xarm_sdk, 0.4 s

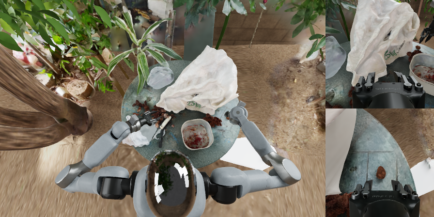R 464 -442 75, 29 -18 -94, -53 -85 0, 48. L 436 63 195, 54 -70 -47, -79 -62 1, 47. Camera -19 13 1313, 41 2 -91, 2 -100 -2
right.set_servo_cartesian([464.1, -442.5, 74.7, -179.8, -19.9, -31.9])
right.set_gripper_position(398)
left.set_servo_cartesian([435.8, 62.6, 195.4, 179.1, -61.9, -51.0])
left.set_gripper_position(392)

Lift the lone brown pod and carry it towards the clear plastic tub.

right.set_servo_cartesian([474.3, -448.3, 51.4, -180.0, -19.7, -34.4])
right.set_gripper_position(390)
left.set_servo_cartesian([435.8, 62.5, 195.4, 178.8, -62.0, -50.7])
left.set_gripper_position(389)
